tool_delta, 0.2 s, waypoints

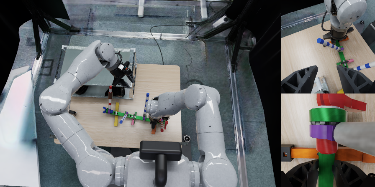R 78 1276 346, 0 100 -1, -19 -1 -98, 22. L -56 1000 471, 48 85 -24, -46 1 -89, 31. Camera 1304, 0 92 38, 100 0 0

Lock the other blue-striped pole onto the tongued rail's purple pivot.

R501497500501501497487 L500500500500500500501
